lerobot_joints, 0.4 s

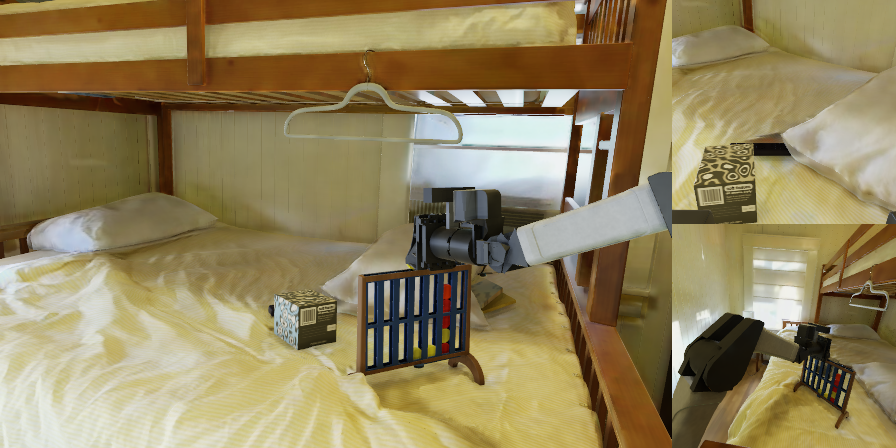R joints -8 120 92 20 13 1, 617 -128 245, 92 -36 -13, -36 -93 0, 28. Camera 106 600 482, 70 -69 -19, -70 -72 3
{"j1.pos": -8.4, "j2.pos": 120.0, "j3.pos": 92.3, "j4.pos": 20.0, "j5.pos": 13.0, "j6.pos": 1.5, "grip.pos": 38}

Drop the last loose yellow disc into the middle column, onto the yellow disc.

{"j1.pos": -9.1, "j2.pos": 120.2, "j3.pos": 90.4, "j4.pos": 21.0, "j5.pos": 11.8, "j6.pos": 0.5, "grip.pos": 30}
